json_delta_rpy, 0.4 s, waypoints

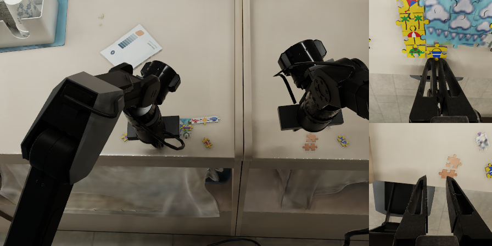R 404 -148 72, 20 3 -98, 14 -99 0, 18. L 384 145 12, 1 -1 -100, 8 -100 1, 2. Camera 18 -7 862, 44 11 -89, 7 -99 -8

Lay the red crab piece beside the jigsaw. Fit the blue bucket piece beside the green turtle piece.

{"right": {"position": {"x": 0.0, "y": 0.0, "z": 0.1}}, "left": {"position": {"x": -0.5, "y": -0.6, "z": 10.5}, "rotation": {"roll": 0.4, "pitch": 0.1, "yaw": -0.2}, "grip": 0.00}}
